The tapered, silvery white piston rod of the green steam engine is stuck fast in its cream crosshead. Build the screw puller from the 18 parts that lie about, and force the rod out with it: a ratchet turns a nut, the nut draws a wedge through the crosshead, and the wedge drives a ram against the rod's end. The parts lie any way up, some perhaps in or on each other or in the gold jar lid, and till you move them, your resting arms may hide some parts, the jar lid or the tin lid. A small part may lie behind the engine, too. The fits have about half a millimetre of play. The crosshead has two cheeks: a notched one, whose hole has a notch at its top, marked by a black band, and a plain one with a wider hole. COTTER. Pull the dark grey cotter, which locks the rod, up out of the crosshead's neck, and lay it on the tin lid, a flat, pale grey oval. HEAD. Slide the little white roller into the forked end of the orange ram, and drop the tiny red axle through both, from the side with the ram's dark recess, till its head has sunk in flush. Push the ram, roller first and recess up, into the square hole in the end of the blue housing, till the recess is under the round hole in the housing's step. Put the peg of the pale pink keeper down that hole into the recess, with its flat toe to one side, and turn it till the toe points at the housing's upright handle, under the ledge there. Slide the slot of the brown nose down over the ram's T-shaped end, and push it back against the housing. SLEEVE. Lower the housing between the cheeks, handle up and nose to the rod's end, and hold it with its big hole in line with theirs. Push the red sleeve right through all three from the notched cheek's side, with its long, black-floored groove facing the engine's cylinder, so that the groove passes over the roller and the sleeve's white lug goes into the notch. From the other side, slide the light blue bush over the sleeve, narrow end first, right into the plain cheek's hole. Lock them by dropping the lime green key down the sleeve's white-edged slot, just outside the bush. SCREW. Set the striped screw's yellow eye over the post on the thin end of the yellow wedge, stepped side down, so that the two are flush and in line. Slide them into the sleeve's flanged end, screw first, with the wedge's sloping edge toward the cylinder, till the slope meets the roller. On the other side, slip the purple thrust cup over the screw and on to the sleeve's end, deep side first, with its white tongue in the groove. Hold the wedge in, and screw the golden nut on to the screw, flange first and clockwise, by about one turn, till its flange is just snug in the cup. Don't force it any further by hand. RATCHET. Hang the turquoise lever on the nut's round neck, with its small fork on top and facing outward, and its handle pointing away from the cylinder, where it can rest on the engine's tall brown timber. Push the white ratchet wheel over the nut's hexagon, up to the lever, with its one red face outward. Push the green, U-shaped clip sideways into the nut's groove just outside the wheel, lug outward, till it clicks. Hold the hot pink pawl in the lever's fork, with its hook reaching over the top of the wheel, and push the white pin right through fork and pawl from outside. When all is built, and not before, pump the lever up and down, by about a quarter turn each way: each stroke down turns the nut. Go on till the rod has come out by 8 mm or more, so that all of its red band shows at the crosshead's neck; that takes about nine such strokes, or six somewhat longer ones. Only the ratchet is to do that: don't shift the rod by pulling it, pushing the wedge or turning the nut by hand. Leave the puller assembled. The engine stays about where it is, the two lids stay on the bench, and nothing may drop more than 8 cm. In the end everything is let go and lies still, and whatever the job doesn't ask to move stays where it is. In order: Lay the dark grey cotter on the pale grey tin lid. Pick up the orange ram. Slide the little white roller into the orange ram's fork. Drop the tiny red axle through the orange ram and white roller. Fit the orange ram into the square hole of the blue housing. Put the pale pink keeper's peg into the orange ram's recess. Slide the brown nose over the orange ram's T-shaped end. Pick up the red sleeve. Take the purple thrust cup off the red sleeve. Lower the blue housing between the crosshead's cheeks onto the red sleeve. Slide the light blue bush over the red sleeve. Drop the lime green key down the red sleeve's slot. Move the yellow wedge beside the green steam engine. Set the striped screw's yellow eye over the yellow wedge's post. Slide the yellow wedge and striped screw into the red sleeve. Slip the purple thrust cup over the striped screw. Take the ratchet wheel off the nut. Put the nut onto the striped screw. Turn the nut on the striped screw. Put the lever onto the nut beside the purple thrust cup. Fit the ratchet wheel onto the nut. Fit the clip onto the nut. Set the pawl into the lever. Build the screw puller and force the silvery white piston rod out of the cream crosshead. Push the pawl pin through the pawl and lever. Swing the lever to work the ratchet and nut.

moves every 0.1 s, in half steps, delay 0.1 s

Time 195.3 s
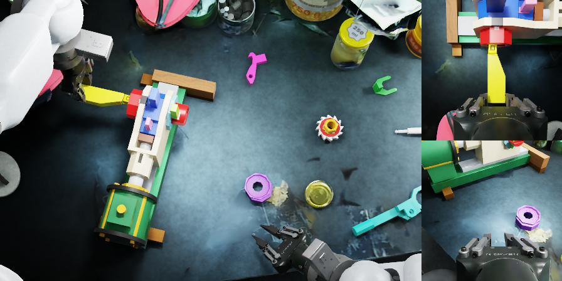C572 R527808308447570547567501574025e647711275 L439788374500600496477496403032e420673298

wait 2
L508500499
L516500497
L514500497
L512500499
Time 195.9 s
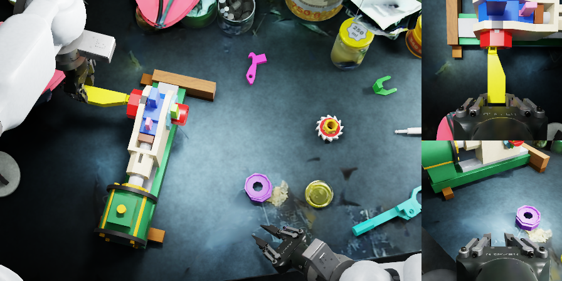C572 R527808308447570547567501574025e647711275 L440788374500600496478496403032e420673298

L512500499
L514500497
L516500497
L516500497
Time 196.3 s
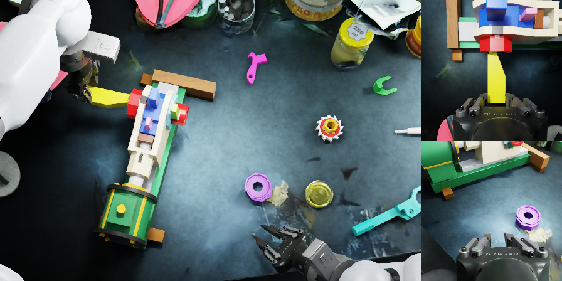C572 R527808308447570547567501574025e647711275 L442788373500600496478496403032e420673298

L516500497
L510500499
L508500499
L508500499
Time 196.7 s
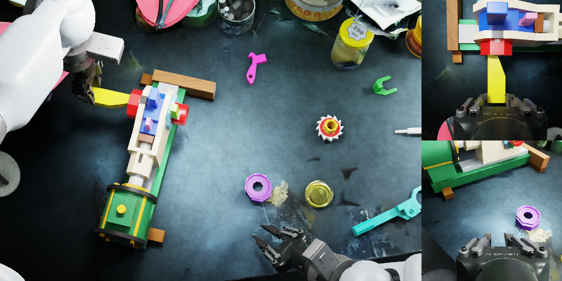C572 R527808308447570547567501574025e647711275 L444788373500600496478496403032e420673299

L508500499
L506500499
L506500499
L506500499
L506500499
L506500499
L506500499
L506500499
L506500499
L506500499
L502500500
L500500500502500498490
L502502500500500498490
L502502500496500500490
L500500502
L494500503502498500490
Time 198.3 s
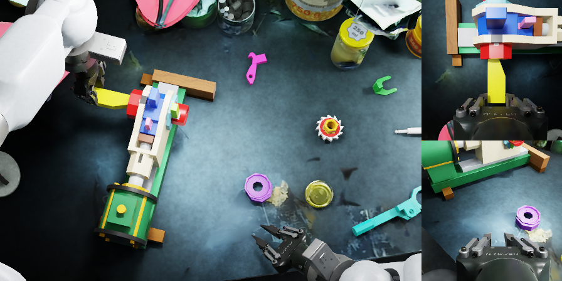C572 R527808308447570547567501574025e647711275 L445788372501600495477495403032e421673299

L494498503506498500490
L494498501506498500490
L494498501
L492498499
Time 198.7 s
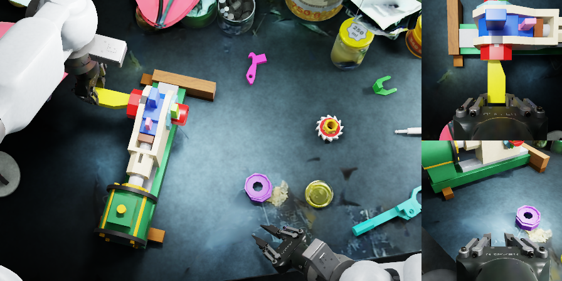C572 R527808308447570547567501574025e647711275 L446788372502600498477498403032e420672298

L492500501498498502490
L492500501496498502490
L492500503
L492500503502498500490
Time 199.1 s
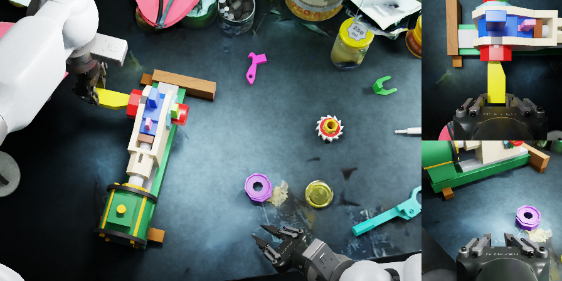C572 R527808308447570547567501574025e647711275 L446788372501600496477496403032e420672298

L492500503
L494498501
hold
hold
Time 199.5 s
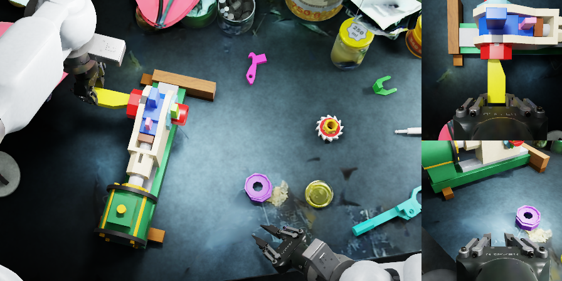C572 R527808308447570547567501574025e647711275 L445788373501600497478497403032e420672298

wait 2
L506500499
L516500495
L527500494
L535500493500502498490
L535500493
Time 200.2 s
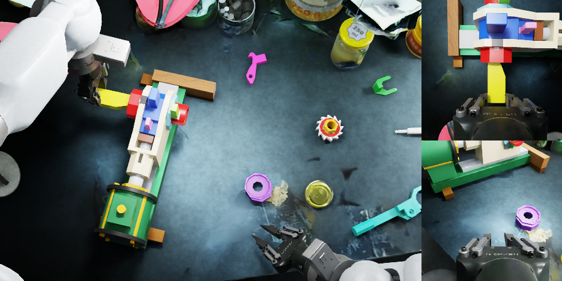C572 R527808308447570547567501574025e647711275 L448788372501600497478497402032e420672299

L535500493
L525500494
L524500496
L522500496
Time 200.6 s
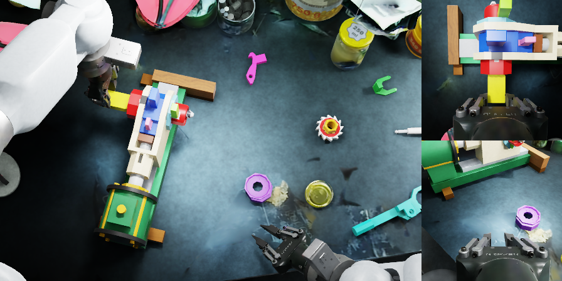C572 R527808308447570547567501574025e647711275 L452788371501600497478497403032e421671299

L524500496
L524500496
L520500496
L522500496
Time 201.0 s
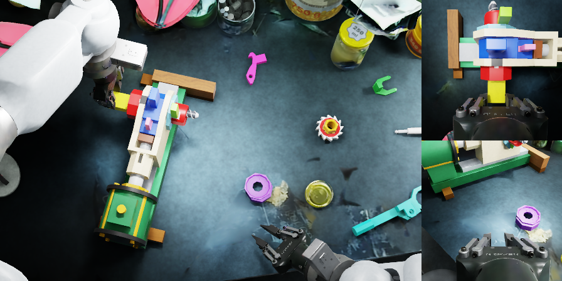C572 R527808308447570547567501574025e647711275 L455788370501600497478497403032e422671299

L522500496e498510500
L516500497e498510500
L514502497
L510500499
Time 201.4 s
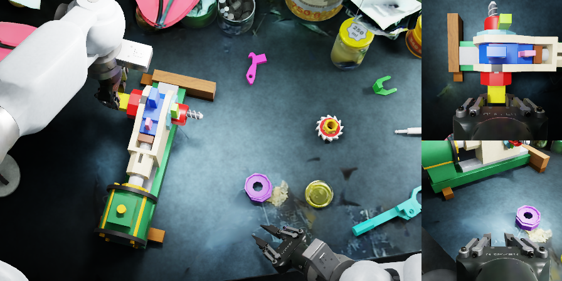C572 R527808308447570547567501574025e647711275 L456788370501600497478497403032e422672299

L510500499
L510502499
L510502499
L508500499
L506500499
hold
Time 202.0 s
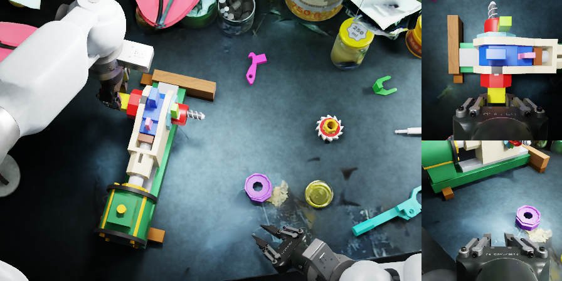C572 R527808308447570547567501574025e647711275 L457788370501600497478497403032e422672299

hold
hold
hold
R511496541489516489540
R523490582476532478540
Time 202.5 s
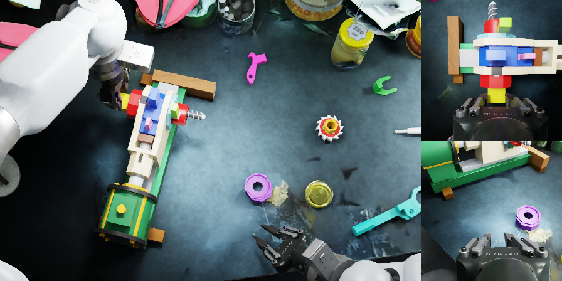C572 R530810309453575546571502570035e646713277 L458788370501600497478497403032e422672299

R511468609480534480533
R507468607482532480514
R502480566491518489505
R493484536
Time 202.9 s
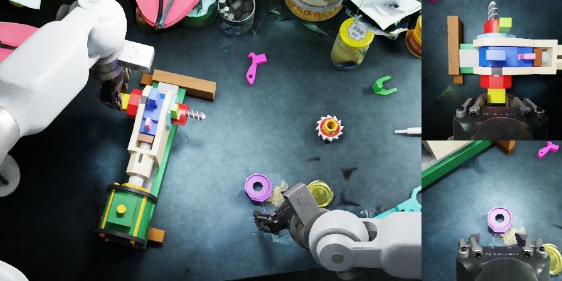C572 R533805327473586542584500554068e641717283 L458788370501600497478497403032e422672299

hold
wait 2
R493522511
R486544523
R488548523
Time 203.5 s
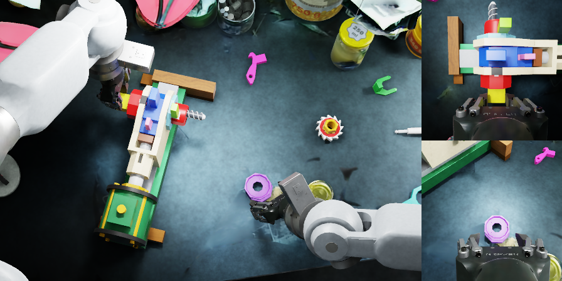C572 R532808328472586543584500554068e640719285 L458788370501600497478497403032e422672299

R493540515
R493530511
R493524507
R496514504e493500513
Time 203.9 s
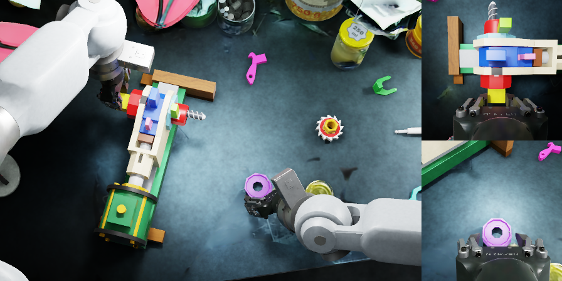C572 R530815332473586543584500554068e636723287 L458788370501600497478497403032e422672299

R500506500e497494512
R500500500500500500460
R500502498500502500460
R500502498500502500460
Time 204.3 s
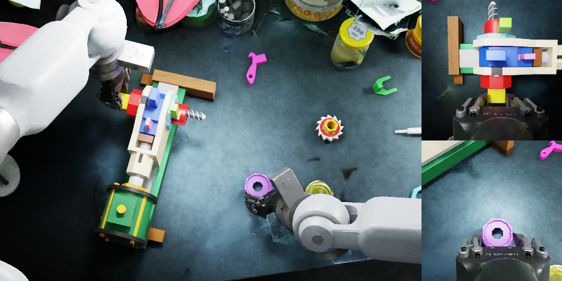C572 R529816332473586543584500553056e635723288 L458788370501600497478497403032e422672299

R500502498498500500460
R500502498498500500460
R500500498500500500460
R500474498
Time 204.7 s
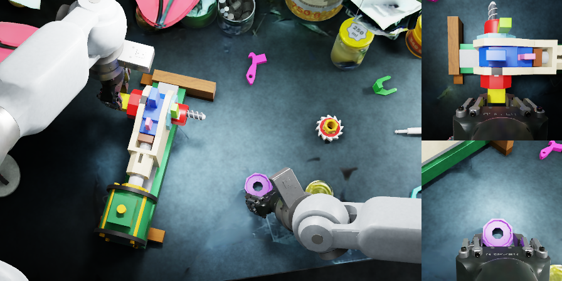C572 R529816332473586542585500553055e636723288 L458788370501600497478497403032e422672299

R500446498
R498426506
R495422510
R495450508
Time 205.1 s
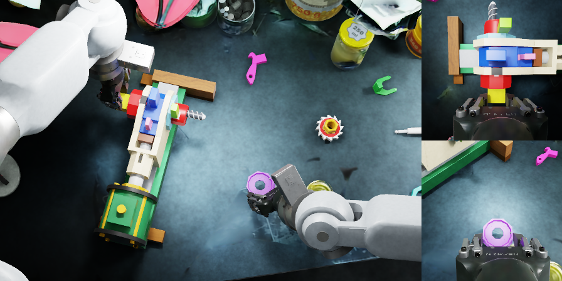C572 R530807331474587542585500553055e637720289 L458788370501600497478497403032e422672299

R496478506e501488508
R500496502
R500496502
R500496502
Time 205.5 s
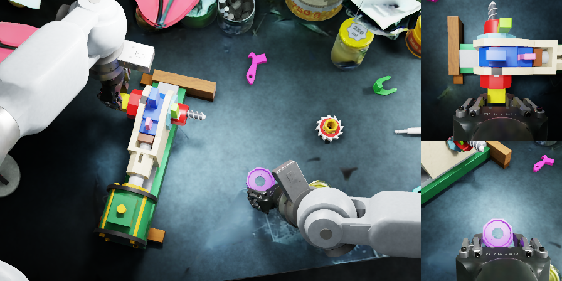C572 R530803332473586542585500553055e638718289 L458788370501600497478497403032e422672299

hold
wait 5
R489494511496508522490
R478490522493516542490
R487490535492520546490
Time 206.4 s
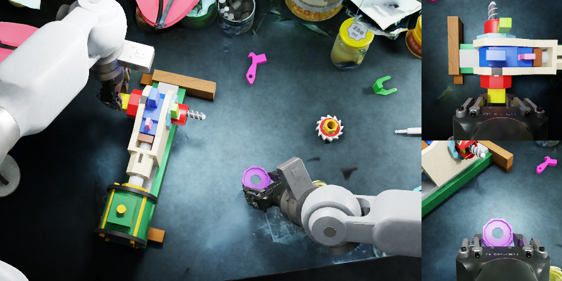C572 R526801333464584542586512550055e640716288 L458788370501600497478497403032e422672299

R485490535492520548490
R483490537492522548490
R483492537492522548490
R479492536492520548490
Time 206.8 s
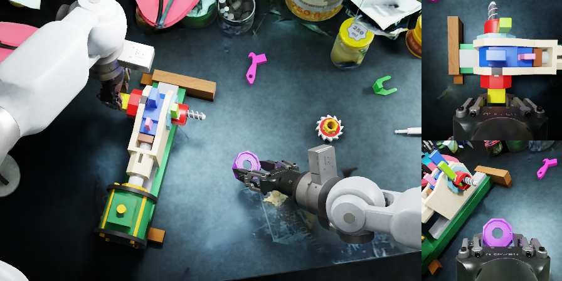C572 R520796341440566545580549535055e645712282 L458788370501600497478497403032e422672299

R481494537490520545490
R479492538490520547490
R477490538492520548490
R477494538492520548490
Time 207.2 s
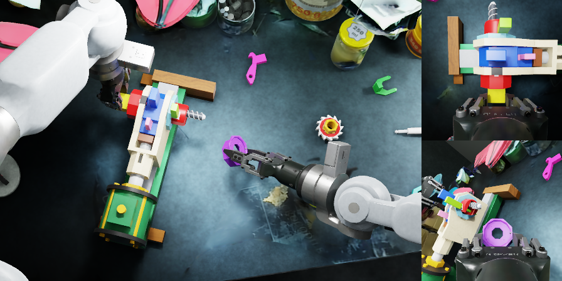C572 R514793349426545551561577520055e643717279 L458788370501600497478497403032e422672299

R475494536492520549490
R477494536490520547490
R477494534490520547490
R475492534492520549490e454578472
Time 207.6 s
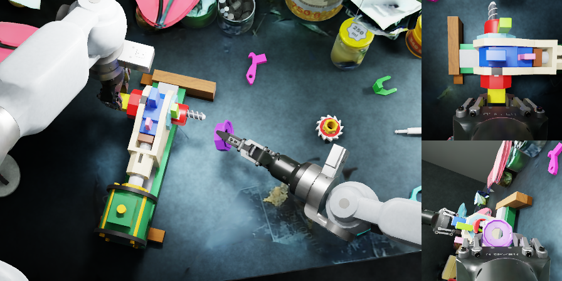C572 R509789355422523558535593510055e638727278 L458788370501600497478497403032e422672299

R477496530492520548490e447582467
R484500525491518541490
R488500519493514534490
R493504509497508518490
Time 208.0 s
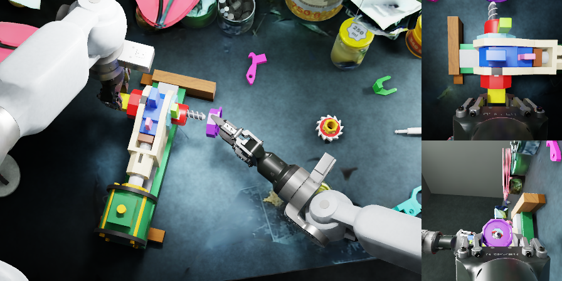C572 R504786362427500568501600502055e629740273 L458788370501600497478497403032e422672299

R498506502
hold
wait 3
R490504501
R478508504
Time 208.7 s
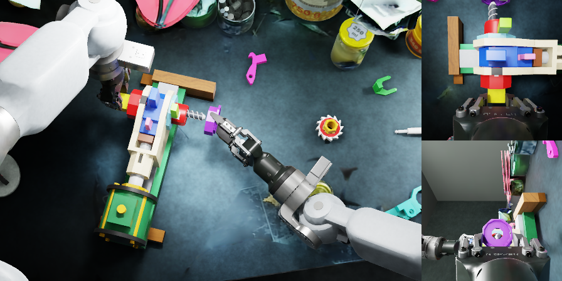C572 R503787362428499569499600501055e626743272 L458788370501600497478497403032e422672299

R482504504
R486502503
R486502503
R482502502
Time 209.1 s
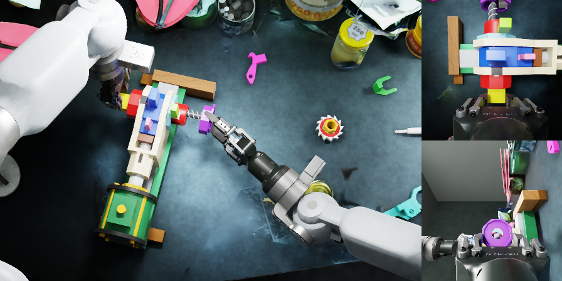C572 R501788363428499569499600500055e624745273 L458788370501600497478497403032e422672299

R484500503
R486500503
R484500503
R484502503
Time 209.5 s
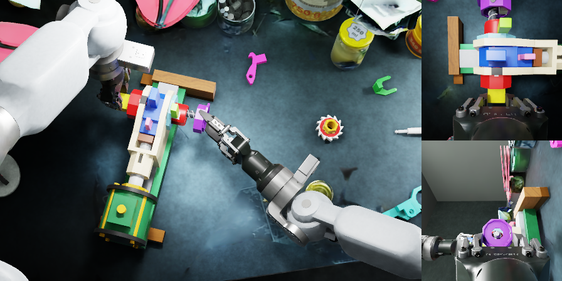C572 R498787364428499569499600500055e622746273 L458788370501600497478497403032e422672299

R482502502
R488502501
R494500500
hold
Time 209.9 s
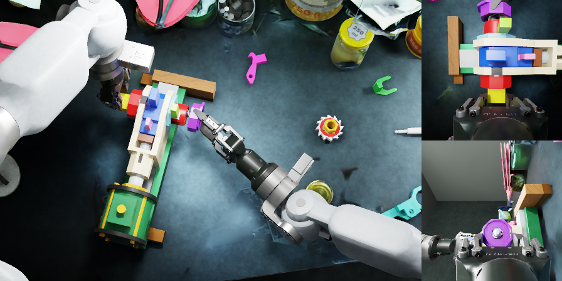C572 R495788364428499569499600500055e621747274 L458788370501600497478497403032e422672299

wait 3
R494496501
R490494503500502498490
R486492503
R484494499
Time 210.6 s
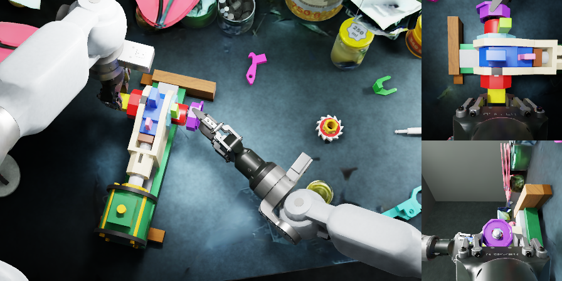C572 R494788365429500570500600501055e620747275 L458788370501600497478497403032e422672299

R486498501
R488498503
R488500503
R486500503
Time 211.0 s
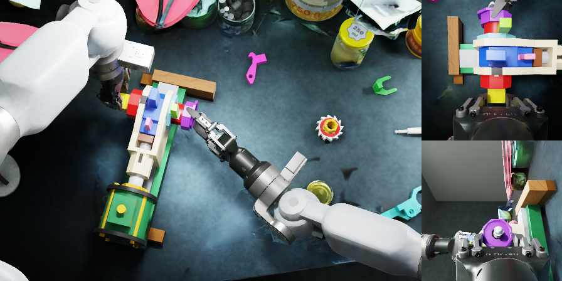C572 R491787365428499570500600501055e618749275 L458788370501600497478497403032e422672299

R490500503
R496500502
hold
hold
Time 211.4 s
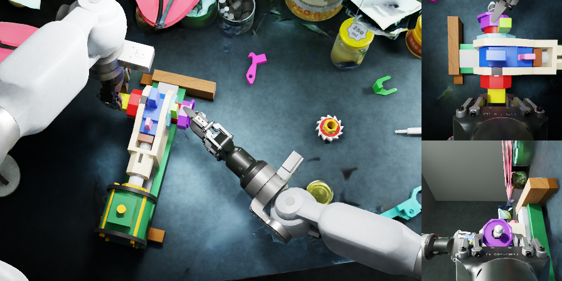C572 R490787365428499570500600501055e617749276 L458788370501600497478497403032e422672299

hold
R498500500500500500514
R500500500500500500511
R500500500500500500509
hold
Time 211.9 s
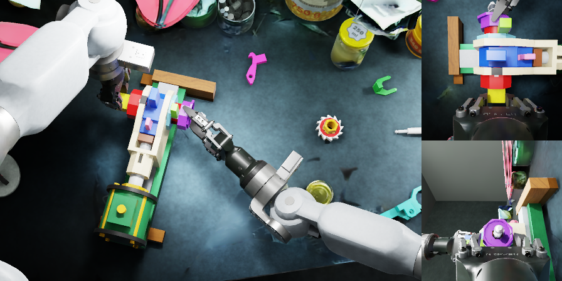C572 R490787365428499570500600501063e617749276 L458788370502600497478497403032e422672299

hold
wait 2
R515500485
R531500470
R550504456500500496500
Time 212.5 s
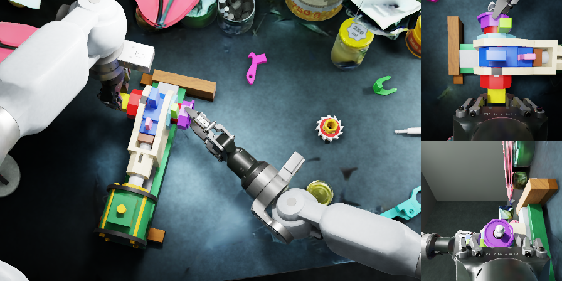C572 R493787363429499570500600501064e621747274 L458788370502600497478497403032e422672299

R558504449501500492500
R569514464504502470510
R574520482508504452510
R581516495508506449507
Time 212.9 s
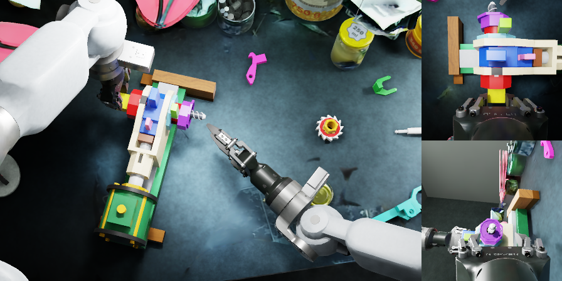C572 R505790357430509571516599503069e630740271 L458788370502600497478497403032e422672299

R581514495508506451500
R585516495508504449500e547442490
R589520495508504449500e541446487
R595520496508506449500
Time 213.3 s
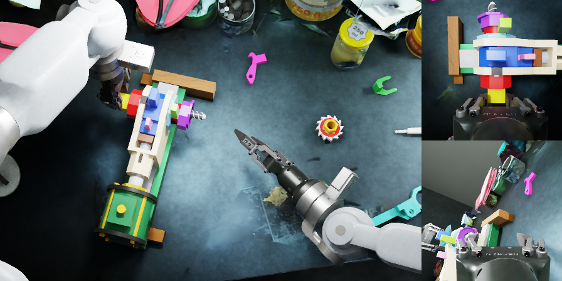C572 R523795357441530575553585508073e640727271 L458788370502600497478497403032e422672299

R593522494508506449500
R591520494508506449500
R591522496508506449500
R589522495508504449500e513480485
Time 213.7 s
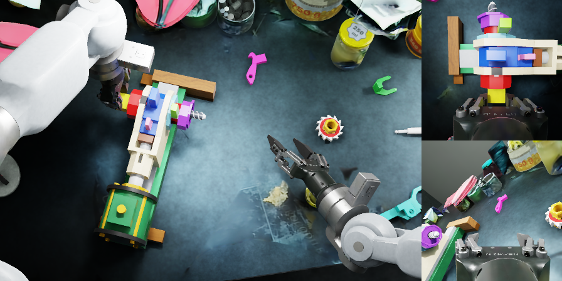C572 R543800356460544580581557509073e646718271 L458788370502600497478497403032e422672299

R589524495508504449500e509490483
R589524495508508449500
R585522495508506449500
R563520491506504456500
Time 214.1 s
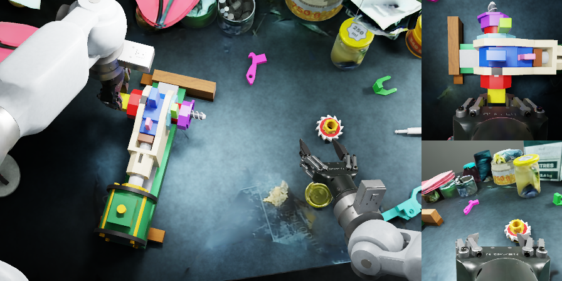C572 R563805356482550585597522508073e648716269 L458788370502600497478497403032e422672299

R549518494505504464500
R522510496502502480500
R506506499
hold
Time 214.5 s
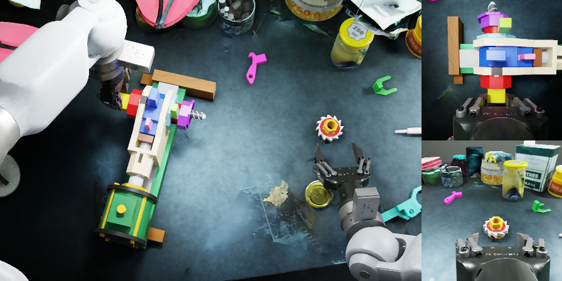C572 R571807355494550586600501507073e647717269 L458788370502600497478497403032e422672299

hold
hold
R496512524
R496526546
R498524550502500500500
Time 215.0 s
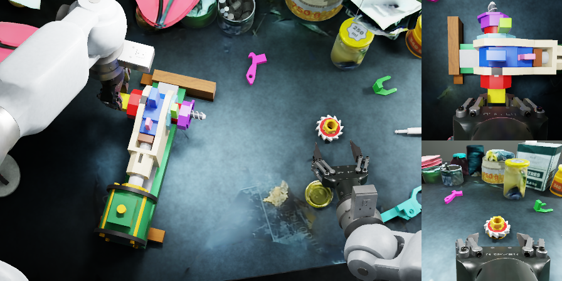C572 R570809357494551586600501507073e646718270 L458788370502600497478497403032e422672299

R500518542
R501514530
R502510526
R501506516
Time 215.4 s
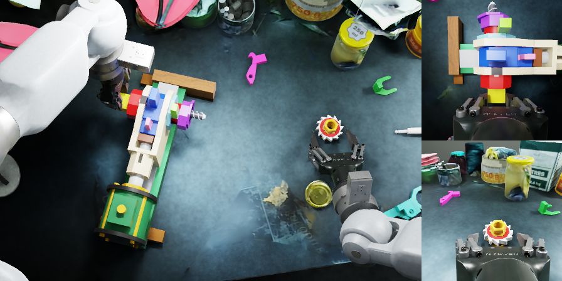C572 R570813365493550586600500507073e644722272 L458788370502600497478497403032e422672299

R501502508
R500500502500500500460
R500498502500500500460
R500498502500500500460
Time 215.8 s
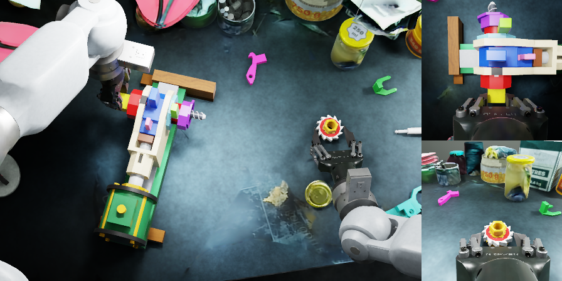C572 R570814366494550586600500507061e643723272 L458788370502600497478497403032e422672299

R500498502500500500460
R500498502500500502460
R500498502500500502460
R502480500
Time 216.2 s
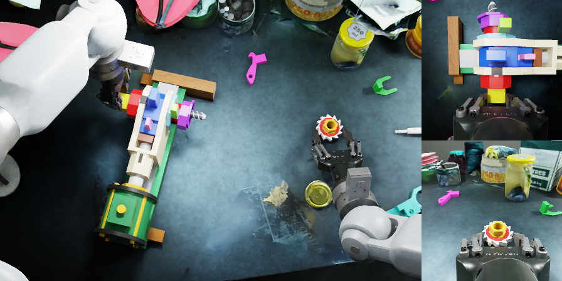C572 R570814366493550586600501507059e644722272 L458788370502600497478497403032e422672299

R500464500
R500448502
R498440500
R498460500
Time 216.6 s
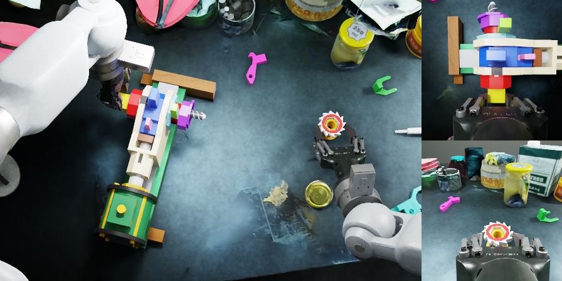C572 R570806366494550586600501507059e645719272 L458788370502600497478497403032e422672299

R498486500
hold
hold
R467476485500504498490
R432450470500506498490
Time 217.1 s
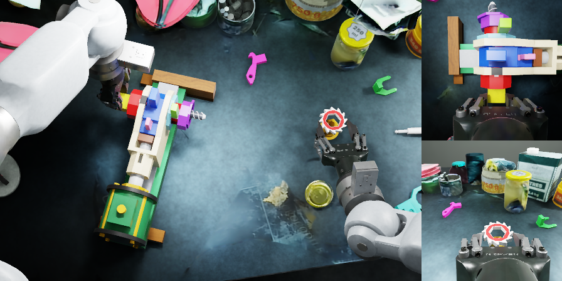C572 R570802366495550586600500506059e646718272 L458788370502600497478497403032e422672299

R408474466500504504490
R428514472
R448536476500502502490
R463532481500504500490
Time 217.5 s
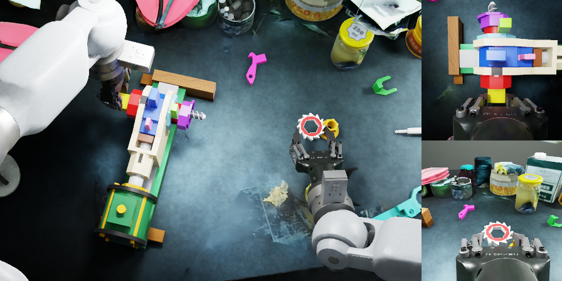C572 R556799361497549587600500503059e640727274 L458788370502600497478497403032e422672299

R473526484
R483524489
R491526491
R493526491e487522487
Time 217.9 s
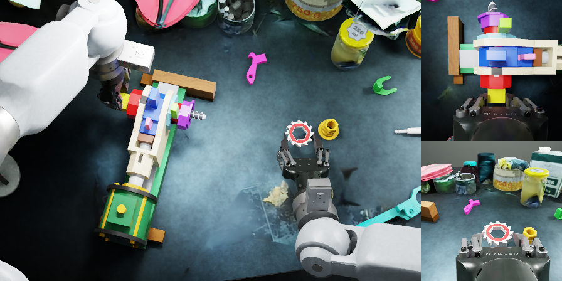C572 R552804359499549587600501501059e635734274 L458788370502600497478497403032e422672299

R493522493498502500490e487520485
R495518494
R494514498
R496516496
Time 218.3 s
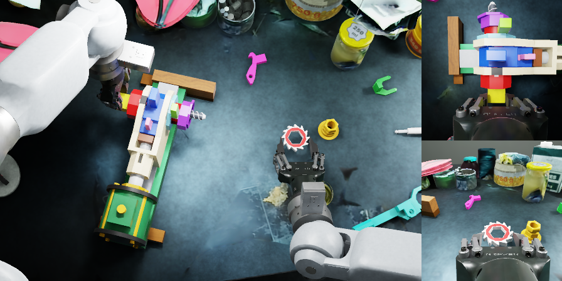C572 R550807358500550587600500500059e633737272 L458788370502600497478497403032e422672299

R496516496
R497512494
R498508496
R498506496
